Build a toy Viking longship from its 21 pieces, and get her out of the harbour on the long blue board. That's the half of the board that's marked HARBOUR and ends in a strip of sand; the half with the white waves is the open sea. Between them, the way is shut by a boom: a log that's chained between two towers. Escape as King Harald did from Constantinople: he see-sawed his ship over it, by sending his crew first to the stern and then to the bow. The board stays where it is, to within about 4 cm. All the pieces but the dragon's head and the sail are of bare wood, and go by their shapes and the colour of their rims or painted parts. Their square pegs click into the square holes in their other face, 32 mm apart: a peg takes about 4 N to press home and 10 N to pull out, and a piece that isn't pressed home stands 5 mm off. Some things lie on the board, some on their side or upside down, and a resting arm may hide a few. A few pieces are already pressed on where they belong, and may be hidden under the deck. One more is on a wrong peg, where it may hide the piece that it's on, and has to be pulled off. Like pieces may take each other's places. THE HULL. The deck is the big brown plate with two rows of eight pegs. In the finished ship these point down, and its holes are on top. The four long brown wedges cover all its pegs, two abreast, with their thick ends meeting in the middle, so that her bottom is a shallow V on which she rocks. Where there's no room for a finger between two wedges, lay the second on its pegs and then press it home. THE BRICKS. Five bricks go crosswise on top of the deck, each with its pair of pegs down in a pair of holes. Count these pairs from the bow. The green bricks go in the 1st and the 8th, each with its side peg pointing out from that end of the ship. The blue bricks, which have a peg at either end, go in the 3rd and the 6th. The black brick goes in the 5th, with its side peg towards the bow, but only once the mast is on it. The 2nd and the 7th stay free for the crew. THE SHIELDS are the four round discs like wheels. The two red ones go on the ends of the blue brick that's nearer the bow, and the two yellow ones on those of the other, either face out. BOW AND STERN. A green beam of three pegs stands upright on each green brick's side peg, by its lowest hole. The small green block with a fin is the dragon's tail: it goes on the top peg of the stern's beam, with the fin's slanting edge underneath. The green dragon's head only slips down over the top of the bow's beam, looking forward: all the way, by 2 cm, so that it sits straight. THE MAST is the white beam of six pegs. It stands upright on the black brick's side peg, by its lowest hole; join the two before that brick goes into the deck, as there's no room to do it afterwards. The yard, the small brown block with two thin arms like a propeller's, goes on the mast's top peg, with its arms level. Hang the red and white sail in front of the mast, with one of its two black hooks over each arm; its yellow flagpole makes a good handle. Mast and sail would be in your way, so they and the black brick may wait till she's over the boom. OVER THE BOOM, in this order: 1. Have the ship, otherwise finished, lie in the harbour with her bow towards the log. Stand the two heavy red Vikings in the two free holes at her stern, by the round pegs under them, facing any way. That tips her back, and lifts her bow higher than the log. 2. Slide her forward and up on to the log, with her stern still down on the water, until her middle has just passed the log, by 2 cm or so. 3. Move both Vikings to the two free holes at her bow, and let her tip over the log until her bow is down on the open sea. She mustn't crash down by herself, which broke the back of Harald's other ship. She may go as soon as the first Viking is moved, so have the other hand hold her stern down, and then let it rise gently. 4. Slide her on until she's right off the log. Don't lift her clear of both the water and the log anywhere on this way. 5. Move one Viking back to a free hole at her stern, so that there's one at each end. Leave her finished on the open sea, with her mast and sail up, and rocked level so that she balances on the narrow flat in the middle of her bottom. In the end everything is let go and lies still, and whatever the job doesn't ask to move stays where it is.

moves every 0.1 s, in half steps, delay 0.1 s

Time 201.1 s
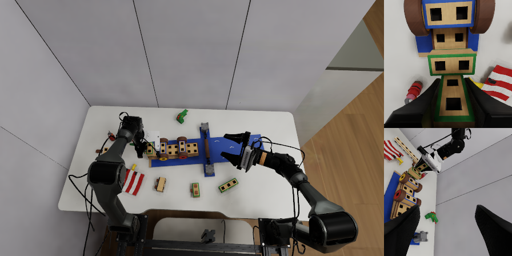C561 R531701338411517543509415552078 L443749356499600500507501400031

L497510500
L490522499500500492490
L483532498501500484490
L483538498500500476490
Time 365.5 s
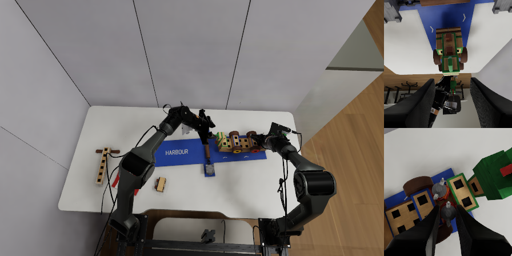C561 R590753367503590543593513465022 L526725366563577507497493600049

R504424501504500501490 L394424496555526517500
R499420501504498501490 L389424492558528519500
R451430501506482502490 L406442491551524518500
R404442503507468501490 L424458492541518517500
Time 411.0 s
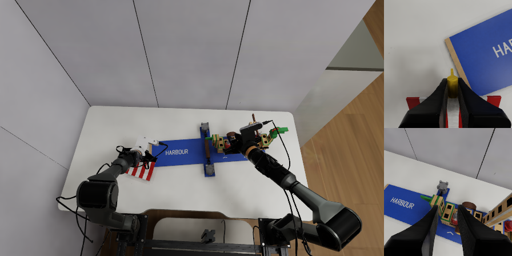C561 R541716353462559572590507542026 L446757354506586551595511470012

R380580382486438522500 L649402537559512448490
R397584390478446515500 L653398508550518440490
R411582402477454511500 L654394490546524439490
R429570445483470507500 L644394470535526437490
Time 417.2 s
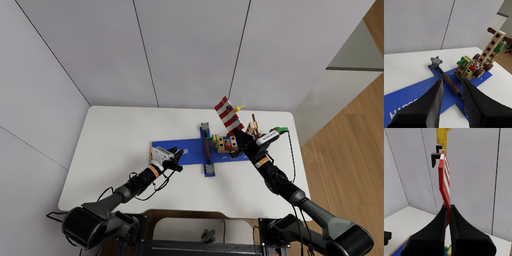C561 R546687349450496587586514550003 L488724342562529572578468446026

R671520494511562494498
R663560495497562489498
R653586497486560485498
R597620514471542482498
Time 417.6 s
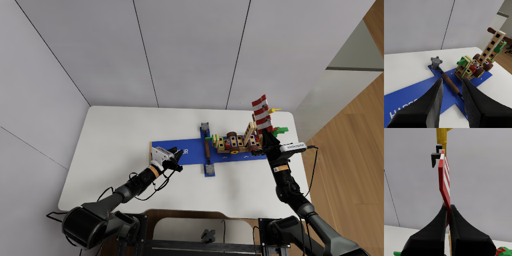C561 R574690349483493598598509518003 L488724342562529572578468446026

R549642533457524483498
R491648546452504484498
R460652548451492486498
R459626534465490491498
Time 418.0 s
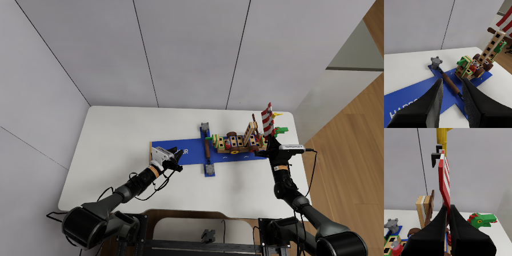C561 R582712354497516599600503503003 L488724342562529572578468446026

R471592520484492494498
R486548509497496497498
R490522502
R491512498
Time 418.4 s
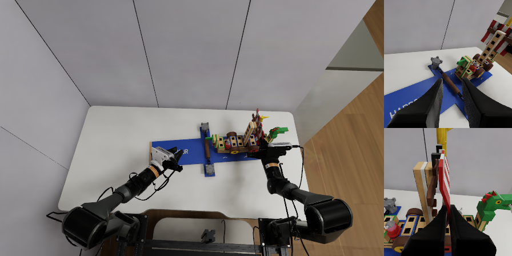C561 R579726358495527596600500505003 L488724342562529572578468446026

R491512495
R493512493
R493512493
R494510495
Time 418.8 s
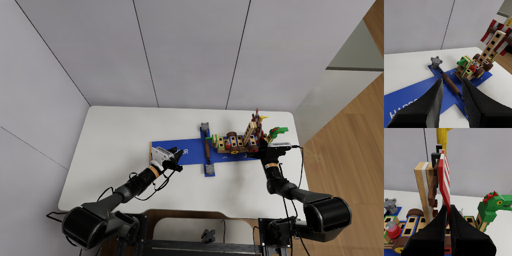C561 R578726358494527596600500506003 L488724342562529572578468446026

R497506497
hold
hold
hold
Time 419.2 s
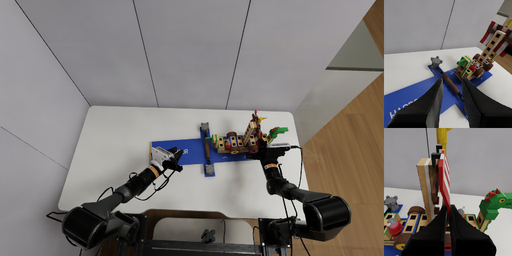C561 R578727357493527596600499507003 L488724342562529572578468446026

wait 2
R500502500
R499506499
R499506499
R497506500
R497506500
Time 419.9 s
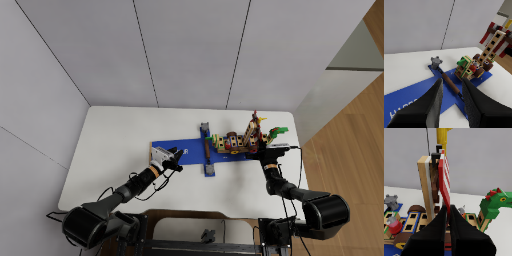C561 R577728357493527596600499507003 L488724342562529572578468446026

R499506499
R500508500
R500508500
R500510500
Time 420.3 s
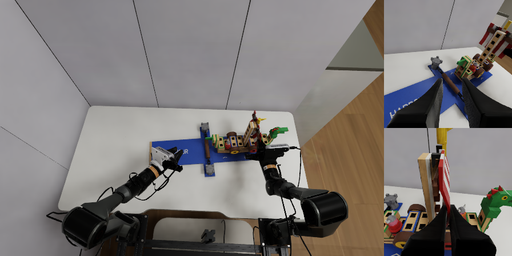C561 R577729357493527596600499507003 L488724342562529572578468446026

R500510500
R500506500
hold
hold
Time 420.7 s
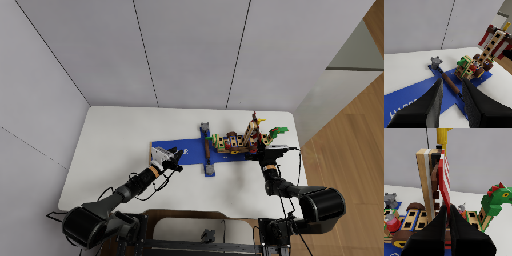C561 R577731357494527596600499507003 L488724342562529572578468446026

hold
R499504499
R499508499
R500516497499500499498
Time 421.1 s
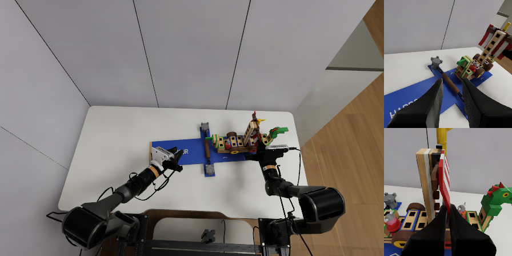C561 R577731357494527596600499507003 L488724342562529572578468446026

R500522497
R499510499
R499500501500500500498
hold
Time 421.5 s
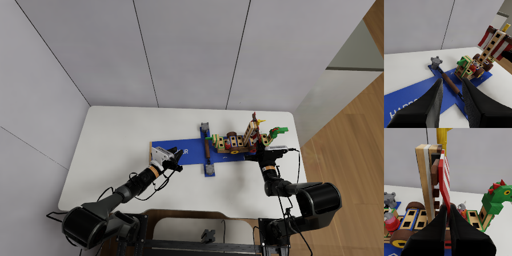C561 R577732357494526596600499507003 L488724342562529572578468446026

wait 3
R500502500499500499520
R500502500499500499520
R500502500499500499513
hold
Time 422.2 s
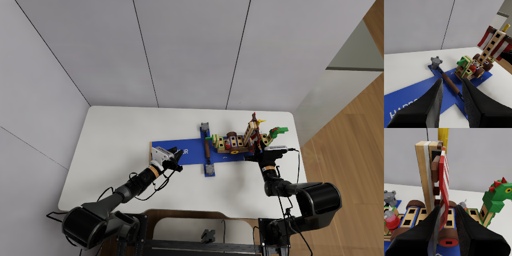C561 R577733357494528596600499507021 L488724342562529572578468446026

R501494501
R501494501
R501494501
R502490480
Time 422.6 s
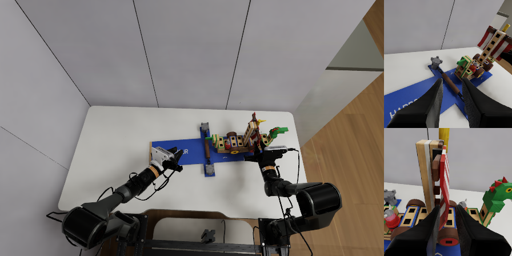C561 R577734357494528596600498507021 L488724342562529572578468446026

R502484459
R506466439504500504500
R512452430506500508500
R514418443516500515500
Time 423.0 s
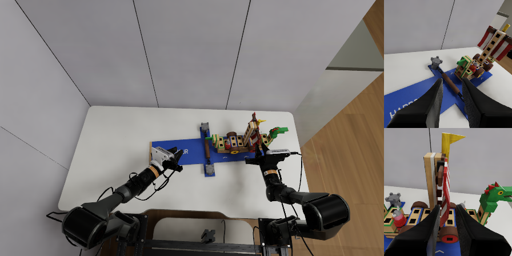C561 R577727351493524597600500508021 L488724342562529572578468446026

R513390458525500520500
R515380486521500519500
R517380507514500515500
R517408532499502507500
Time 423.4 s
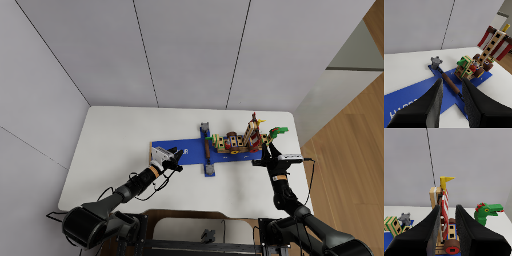C561 R580708345492509599599509508021 L488724342562529572578468446026

R514436545487502502500
R509472532487502499500
R504492517493500499500
R502506507
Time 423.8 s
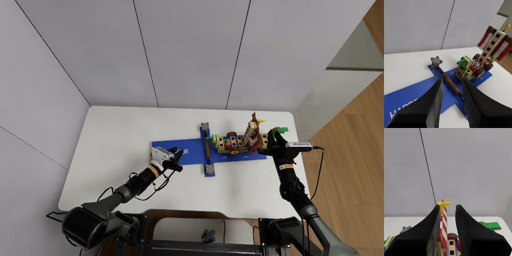C561 R582697350492511599599513506021 L488724342562529572578468446026

R502506504
R502506504
R502506504
R502506504
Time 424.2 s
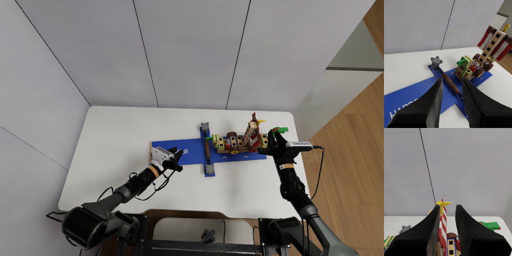C561 R582697351492512599599512506021 L488724342562529572578468446026

R500502503
hold
hold
hold
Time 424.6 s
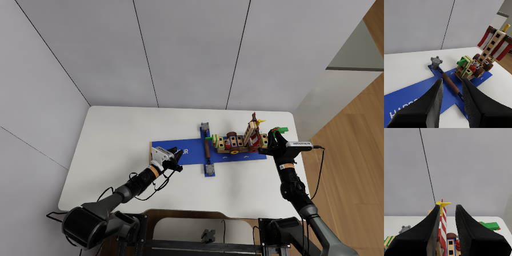C561 R582697351492511599599512506021 L488724342562529572578468446026

hold
hold
hold
hold
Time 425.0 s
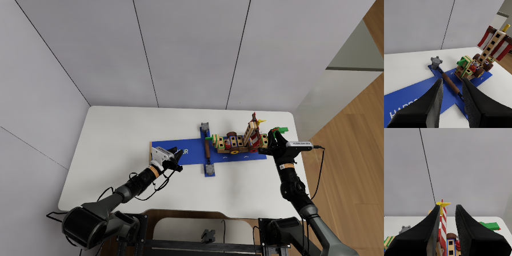C561 R582697351492511599599512506021 L488724342562529572578468446026

hold
hold
hold
hold
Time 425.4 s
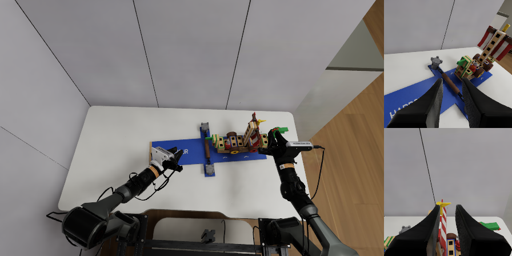C561 R582697351492511599599512506021 L488724342562529572578468446026

hold
hold
hold
hold
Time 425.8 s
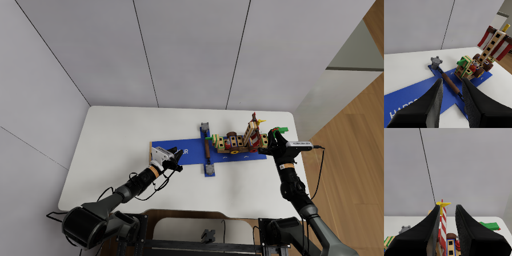C561 R582697351492511599599512506021 L488724342562529572578468446026

done
